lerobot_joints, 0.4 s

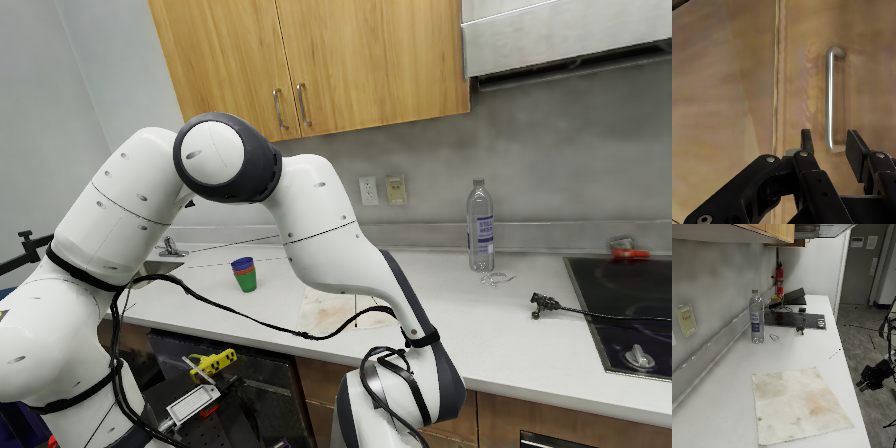R joints -15 49 -21 -126 90 109 -65, 437 -117 -82, 45 70 -56, 52 31 80, 30. Camera 125 -570 542, 50 81 -31, 81 -57 -17
{"j1.pos": -15.1, "j2.pos": 48.5, "j3.pos": -21.0, "j4.pos": -126.1, "j5.pos": 90.4, "j6.pos": 108.8, "j7.pos": -65.3, "grip.pos": 34}

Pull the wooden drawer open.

{"j1.pos": -16.4, "j2.pos": 48.7, "j3.pos": -20.2, "j4.pos": -125.6, "j5.pos": 90.8, "j6.pos": 108.4, "j7.pos": -65.5, "grip.pos": 34}
